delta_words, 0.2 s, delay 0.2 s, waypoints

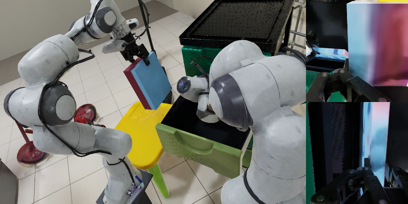R 126 787 822, 40 78 47, -42 62 -67, 25. L -185 523 882, 25 97 -6, -80 25 54, 80. Camera 1457, -16 65 75, 97 24 0

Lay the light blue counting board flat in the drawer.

R right 13 up 5 away 16 tipaway 2 cw 1 close 21 L right 0 tipaway 0 close 40
